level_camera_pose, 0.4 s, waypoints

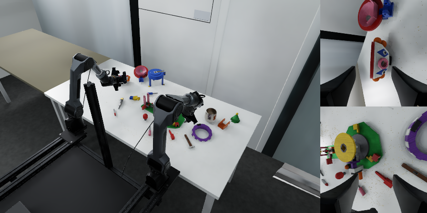R 132 813 905, -19 89 42, 62 44 -66, 59. L -298 839 1356, 14 42 90, 10 89 -44, 64. Camera 948, 0 63 77, 100 -1 0
R533703476481589542562544434059 L425710589514542590510589456064

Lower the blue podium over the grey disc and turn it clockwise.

R533703476481589542562544435059 L437707589531542585534579449064
